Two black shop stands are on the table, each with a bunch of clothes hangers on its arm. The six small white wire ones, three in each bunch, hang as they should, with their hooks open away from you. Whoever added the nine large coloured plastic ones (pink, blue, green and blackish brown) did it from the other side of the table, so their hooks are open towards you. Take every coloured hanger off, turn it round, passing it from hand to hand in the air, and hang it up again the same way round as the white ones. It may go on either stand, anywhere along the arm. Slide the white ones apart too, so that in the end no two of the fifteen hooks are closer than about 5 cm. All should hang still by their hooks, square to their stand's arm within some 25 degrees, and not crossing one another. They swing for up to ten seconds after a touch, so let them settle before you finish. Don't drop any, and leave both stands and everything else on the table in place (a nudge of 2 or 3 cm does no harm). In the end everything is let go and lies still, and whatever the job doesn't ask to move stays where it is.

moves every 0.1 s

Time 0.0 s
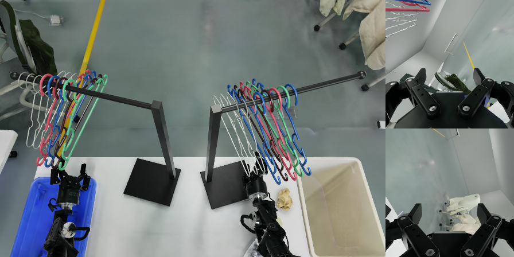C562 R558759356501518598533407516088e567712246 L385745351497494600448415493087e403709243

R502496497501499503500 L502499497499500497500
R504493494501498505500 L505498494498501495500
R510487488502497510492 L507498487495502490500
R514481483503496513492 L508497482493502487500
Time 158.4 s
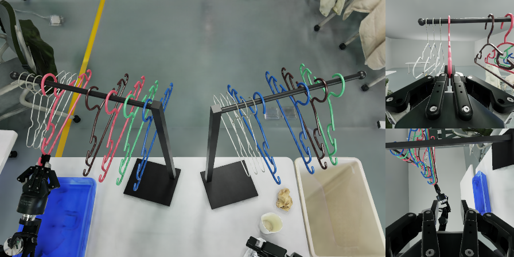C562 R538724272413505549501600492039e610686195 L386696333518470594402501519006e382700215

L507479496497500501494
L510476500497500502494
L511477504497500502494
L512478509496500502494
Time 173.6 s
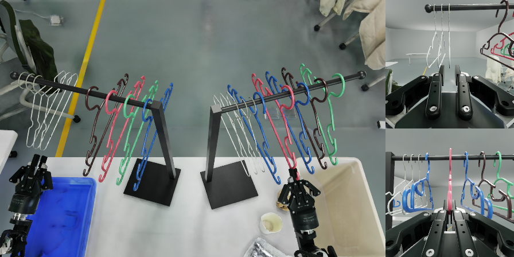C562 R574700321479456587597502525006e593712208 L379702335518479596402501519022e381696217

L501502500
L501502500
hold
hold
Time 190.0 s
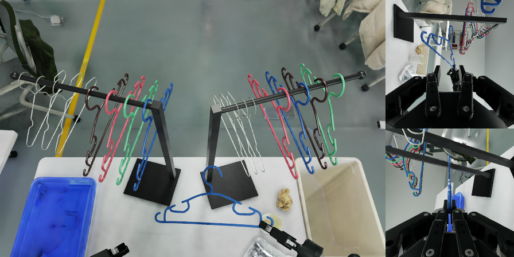C562 R547721284420519557528596508006e608688192 L450723269584507553498600490038e377682191

R477505505491493514495e502509527 L503499499
R486503503495495507495
R488502504496496506495
R486504502495496508495e500505516
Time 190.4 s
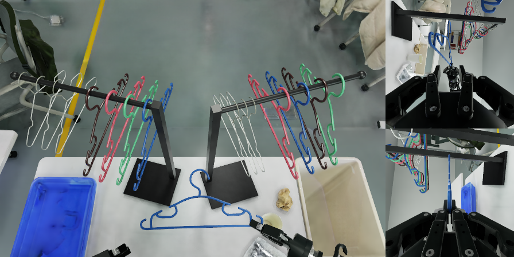C562 R541723285414513550515599500006e609691199 L451723269585506553499599490038e378683190

R486503503495497508495e501502518
R490502503496497505495
R495501502498498503495
R495501501499498503495
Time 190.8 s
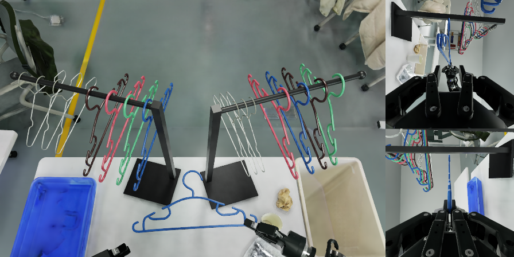C562 R537724286412510546509600495006e608692204 L451723269584506553499600490038e378683190

R494502500498498503495e501498510
R493502500498498504495e502496511
R495501501498498503495
R495501502498499503495
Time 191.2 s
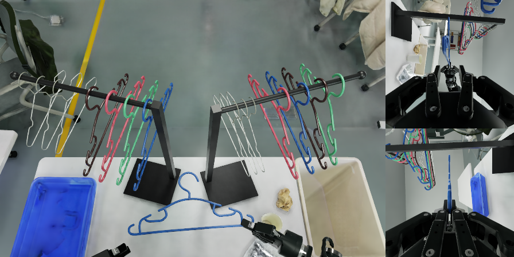C562 R535725286410507544504600492006e608692207 L451723269584506553500600490038e378683190

R494502501498498503495
R496501500
R498500500e501498504
hold
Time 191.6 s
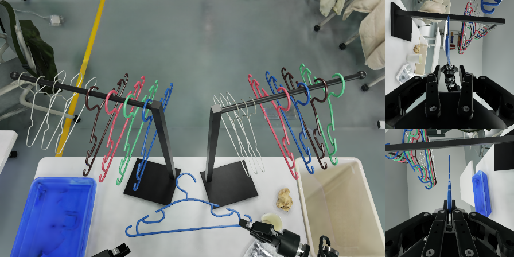C562 R534725286410506542502600491006e608693209 L451723269584506553500600490038e378684191

hold
hold
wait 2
L504502507500502500500
L508504515500504500500
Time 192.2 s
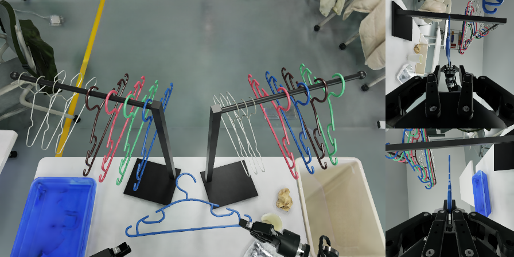C562 R534725286409506542502600491006e608693209 L452724271585506552499599489038e378685192

L509502518500505499485
L508500516501504499485
L506501513501503499490
L505501510
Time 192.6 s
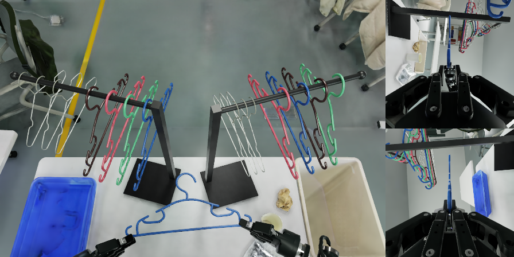C562 R534725286409506542502600491006e608693209 L454725277588505548500599490024e379691198

L505501508500502499500e498501515
L504501505e497498515
L501499508501502501500
L502500506
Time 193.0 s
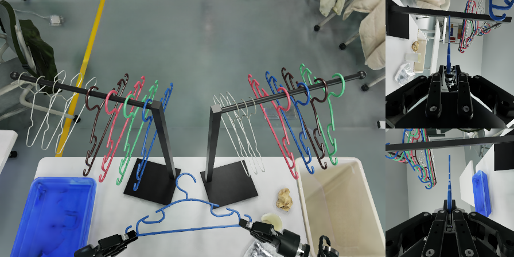C562 R534725286409506542502600491006e608693209 L455725279589505546500599490024e378691202

L503501505500502500500
L503502504
L502501503500501500475
L501501500500501500475e498498505
